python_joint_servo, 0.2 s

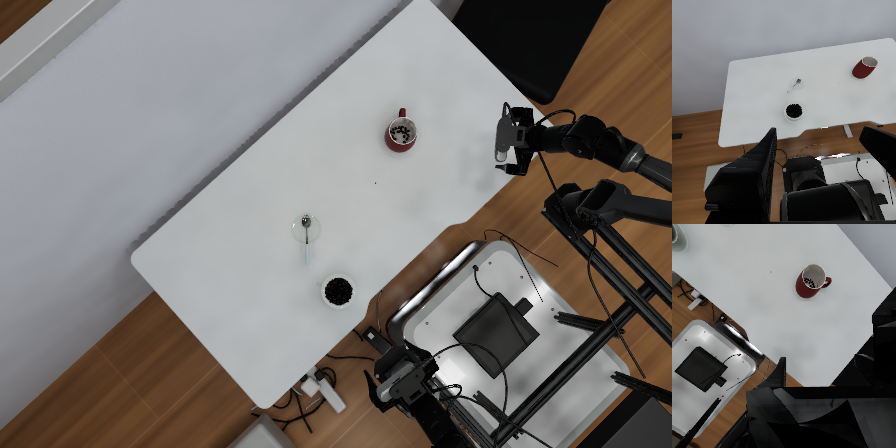R joints 11 70 -38 4 47 -37, 248 -249 275, 30 12 -95, 67 -73 12, 100. L joints 2 1 -28 -5 73 10, 89 294 360, 71 -5 -70, -12 -99 -5, 100. Camera 314 236 1364, 6 -6 -100, -68 -73 0
right.servo_j([0.184, 1.217, -0.659, 0.066, 0.817, -0.639])
right.gripper.move(0.100)
left.servo_j([0.041, 0.023, -0.484, -0.095, 1.282, 0.169])
left.gripper.move(0.100)

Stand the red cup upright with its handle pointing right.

right.servo_j([0.223, 1.435, -0.803, 0.064, 0.795, -0.765])
